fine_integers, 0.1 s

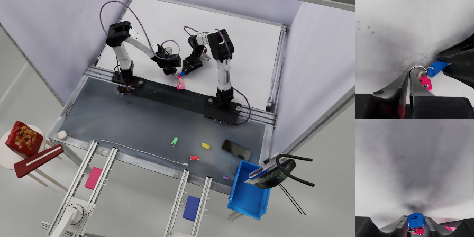R 160 -21 23, -29 20 -94, -62 -79 2, 21. L 121 42 31, 53 -10 -84, 36 -87 33, 2. Camera -797 -288 1351, 42 14 -89, 30 -95 -1
15957,-2079,2267,-28333,9811,5204,2133,12144,4246,3122,27345,6564,7532,237

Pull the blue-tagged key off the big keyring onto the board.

18672,-3542,1895,-28602,10237,3823,0,10435,6745,2478,28315,6174,7298,0
